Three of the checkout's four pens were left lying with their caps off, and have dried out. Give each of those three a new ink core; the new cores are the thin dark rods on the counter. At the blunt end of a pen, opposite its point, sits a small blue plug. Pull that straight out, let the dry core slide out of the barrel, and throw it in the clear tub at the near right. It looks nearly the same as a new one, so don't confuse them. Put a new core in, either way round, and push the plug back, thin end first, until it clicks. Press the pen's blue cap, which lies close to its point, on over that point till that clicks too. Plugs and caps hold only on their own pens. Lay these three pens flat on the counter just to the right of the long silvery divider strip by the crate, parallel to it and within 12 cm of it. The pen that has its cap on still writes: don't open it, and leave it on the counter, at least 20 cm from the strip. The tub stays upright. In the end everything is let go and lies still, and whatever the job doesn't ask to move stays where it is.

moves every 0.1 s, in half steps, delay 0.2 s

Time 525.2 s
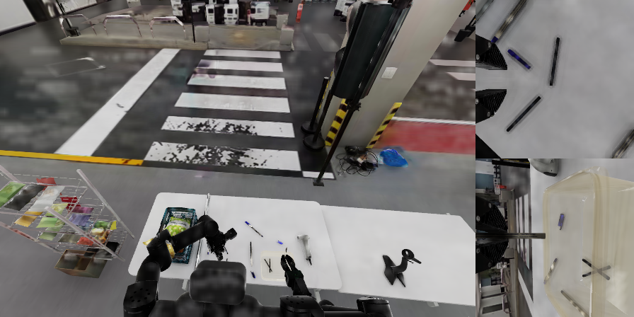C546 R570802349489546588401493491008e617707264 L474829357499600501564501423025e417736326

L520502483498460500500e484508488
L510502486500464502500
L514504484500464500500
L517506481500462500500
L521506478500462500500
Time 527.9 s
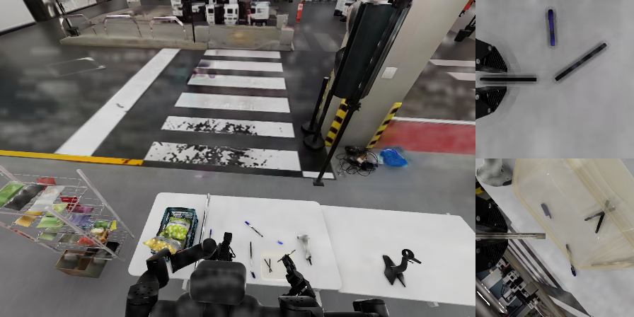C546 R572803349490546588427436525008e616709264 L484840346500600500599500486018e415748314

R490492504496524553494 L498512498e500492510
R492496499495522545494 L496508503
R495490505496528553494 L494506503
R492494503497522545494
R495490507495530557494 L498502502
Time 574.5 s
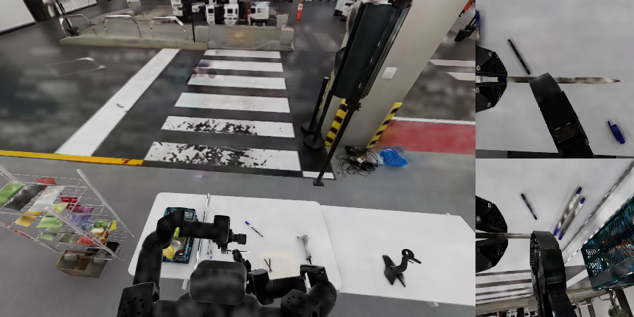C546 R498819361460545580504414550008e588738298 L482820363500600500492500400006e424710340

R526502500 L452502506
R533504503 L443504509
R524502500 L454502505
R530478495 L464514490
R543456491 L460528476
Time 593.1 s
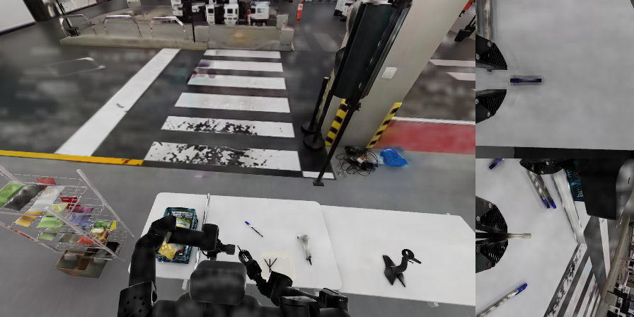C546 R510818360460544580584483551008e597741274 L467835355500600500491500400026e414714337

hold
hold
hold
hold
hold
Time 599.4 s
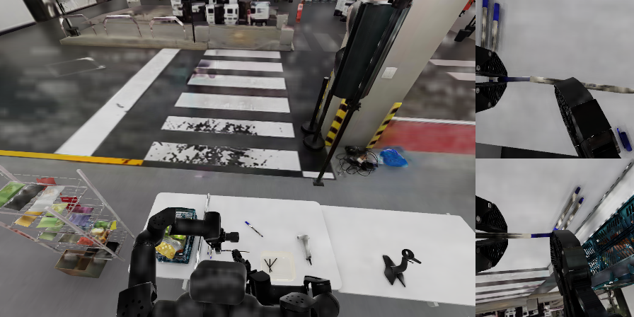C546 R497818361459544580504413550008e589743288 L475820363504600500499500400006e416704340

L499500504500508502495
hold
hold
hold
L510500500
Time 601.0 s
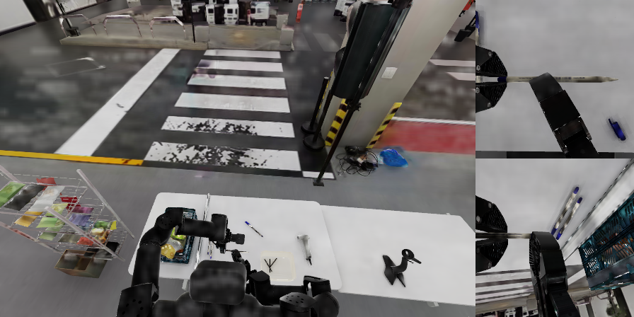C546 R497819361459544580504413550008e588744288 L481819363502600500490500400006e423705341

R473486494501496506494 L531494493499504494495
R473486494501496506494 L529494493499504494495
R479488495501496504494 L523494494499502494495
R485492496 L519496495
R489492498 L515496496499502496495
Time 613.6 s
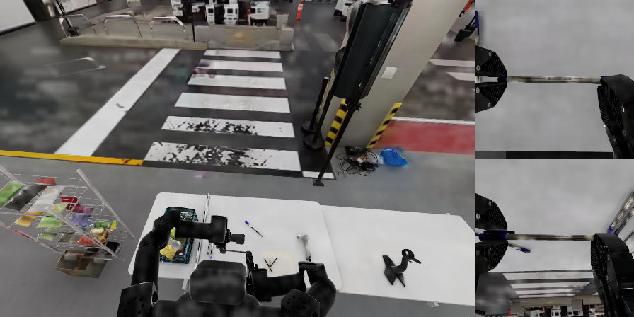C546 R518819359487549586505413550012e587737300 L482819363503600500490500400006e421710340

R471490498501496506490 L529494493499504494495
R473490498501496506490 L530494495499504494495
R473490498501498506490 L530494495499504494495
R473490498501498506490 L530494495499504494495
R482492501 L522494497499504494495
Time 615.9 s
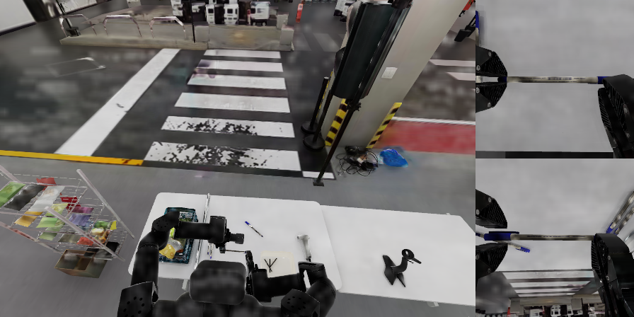C546 R519819359488549586504413550020e588737300 L481820363503600500491500400006e419711339

R514478463
R524474446 L497502494500490500495
R525472437 L491504491500480500495
R515482455 L493504493500486500495
R512486462 L493504493500480500495
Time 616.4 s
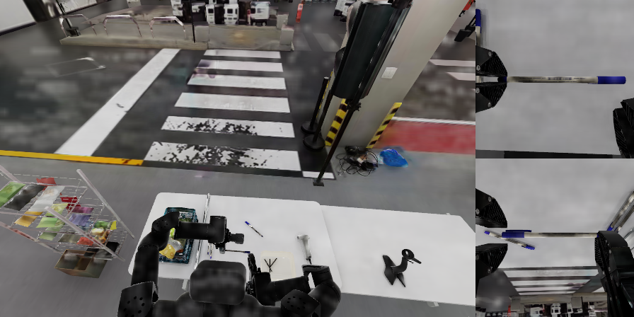C546 R522814352488548587504413549020e591735297 L480820363503600500495500400006e419712339

R516478459 L491504491500468500495
R511488468 L488506490498462498495
R502498486 L491506491498462498495
L491508491498462498495e493536481
L492508489497462496495e493532481
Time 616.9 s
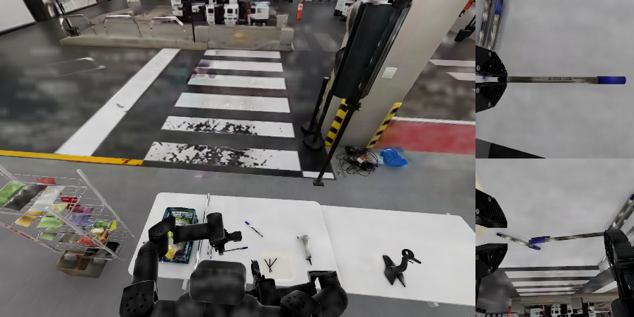C546 R526810343487549586504413549020e596733292 L477821361502600501523501403006e417722334

L488506498500462498495
L487508494500462500495
L491508491500462498495
L494510489497462496495e483516484
L491510491498462498495e475500494
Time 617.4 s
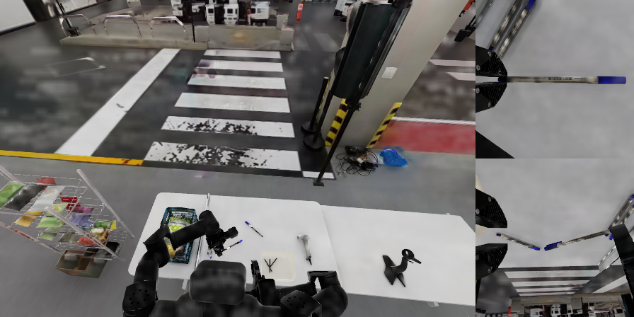C546 R526810343487549586504413549020e596734292 L474823359502600503554501416006e415732328

L476510500501462504495
L481512495500462502495
L486514490500464500495
L488512490500464500495
L488510490500464498495e472512476
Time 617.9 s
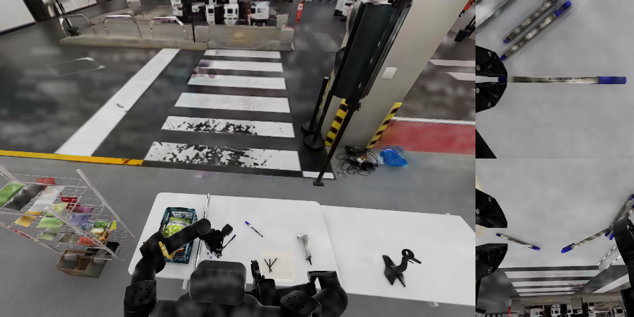C546 R526810343487549586504413549020e596734292 L471825358501600503579501439006e409736323

L488512490500464498495e472512476
L485512492500464500495
Re498496511 L490514487500464500495
Re496496513 L488516490500464500495
R497498505 L488520488498464498495
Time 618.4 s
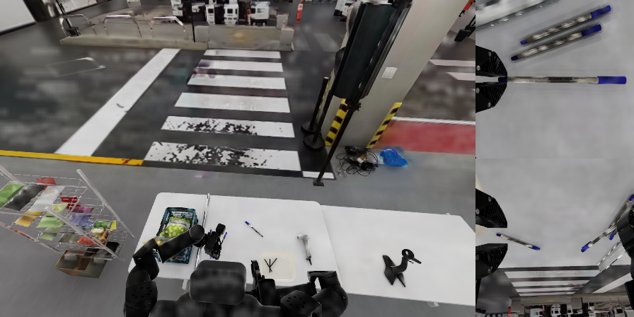C546 R526810342488549586505413550020e596733292 L468828356500600504595501468006e403740317

L486522488500464498495
L486538488500472500495
L488552486500482500495
L493546491498492500495e504504497
L497536494e507500505
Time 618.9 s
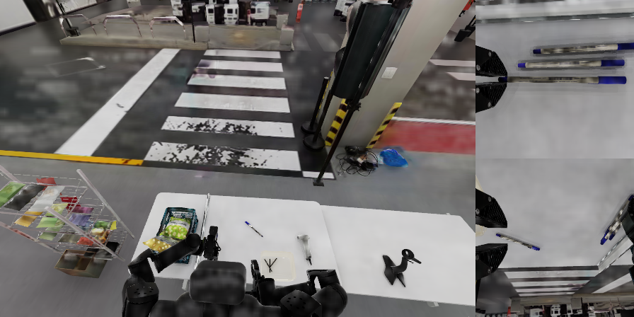C546 R525810343487549586504413550020e596733293 L464836354500600505600500495006e400745310

L500524502
L500518500
L502512500
L502506500
L502504500500500500514
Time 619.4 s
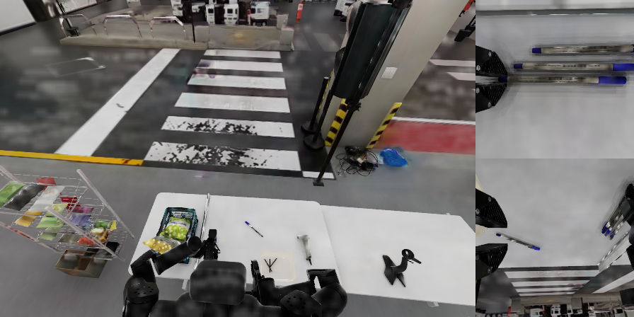C546 R525810343487549586504413550020e596733293 L464842353500600504600500495006e402745310

L502502500500500500510
L502500500500500500508
hold
L500486500
L500472500
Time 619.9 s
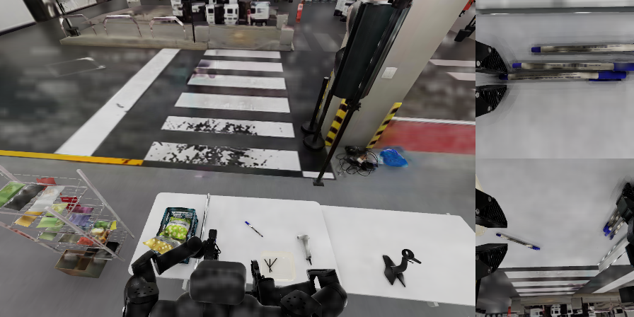C546 R525810343487549586504413550020e596733293 L464843353500600504600500495014e402745310

L500452502502500500512
L501444504502500500511
L503450506502500498509
L501460506
L499466504
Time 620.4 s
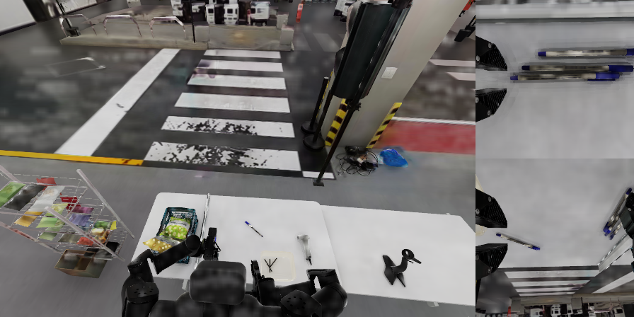C546 R525810343487549586504413550020e596733293 L464834352499600503600501495024e399744310

L501470504e486478514
L501476504e486476516
L497480505
L498484500
L498484502
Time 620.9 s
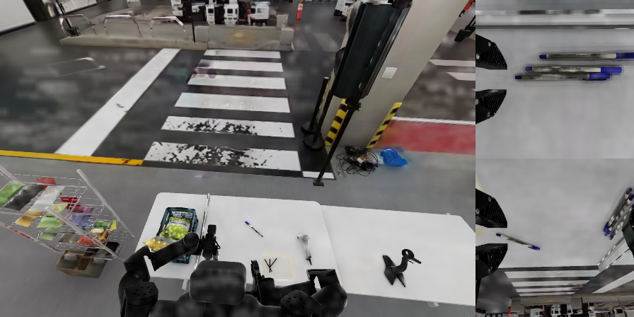C546 R525810343487549586504413550020e596733293 L464826353500600504600500495026e396740312

L500484502
L501484504e490480516
L499490504e492480515
L497494505
hold
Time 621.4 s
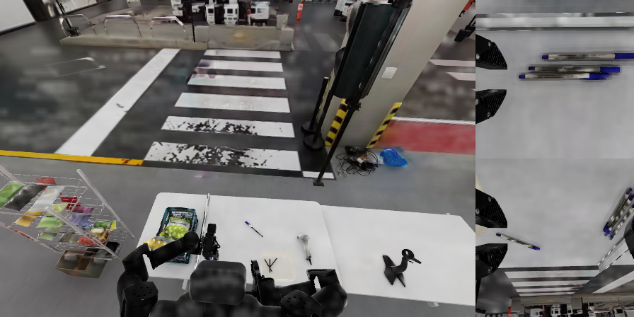C546 R525810343487549586504413550020e596733293 L464823353500600504600500496026e394738313

hold
hold
hold
hold
hold
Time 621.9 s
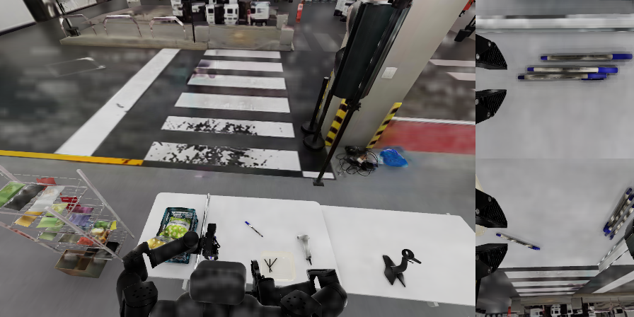C546 R525810343487549586504413550020e596733293 L464823353500600504600500495026e394737314

hold
hold
hold
hold
hold
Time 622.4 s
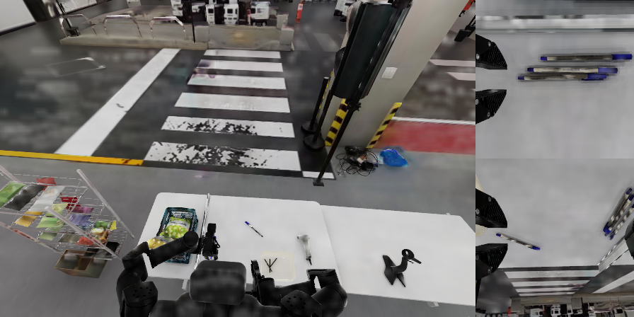C546 R525810343487549586504413550020e596733293 L464823353500600504600500495026e394737314

hold
hold
hold
hold
hold
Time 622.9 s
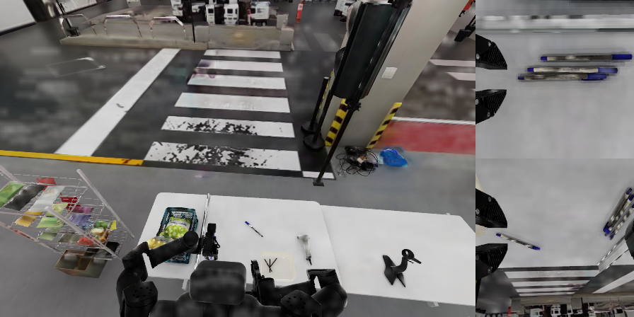C546 R525810343487549586504413550020e596733293 L464823353500600504600500495026e394737314

done
